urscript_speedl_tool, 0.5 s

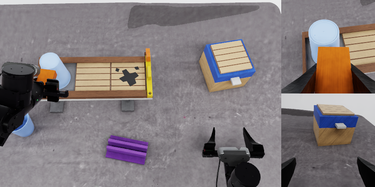R 303 816 268, 7 21 98, 99 -10 -5, 88. L -239 698 369, 9 67 74, 99 0 -12, 42. Camera 928, 3 90 43, 100 -4 0

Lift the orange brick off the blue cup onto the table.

speedl(in_tool([0.000, 0.000, 0.000, 0.00, 0.00, 0.00]), a=5) # right
rq_move(0) # right
speedl(in_tool([-0.248, 0.035, 0.053, -0.20, -0.01, 0.18]), a=5) # left
rq_move(172) # left
